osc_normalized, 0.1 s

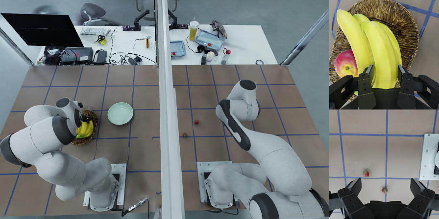R 329 -372 321, -1 -1 -100, -100 -1 1, 85. L 398 551 105, 6 5 -100, 31 -95 -3, 42. Camera -101 12 1244, 47 -3 -88, -2 -100 2

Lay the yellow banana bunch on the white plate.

[0.000, 0.000, 0.000, 0.000, 0.000, 0.000, -1.00, 0.000, 0.000, 0.000, 0.000, 0.000, 0.000, 0.11]
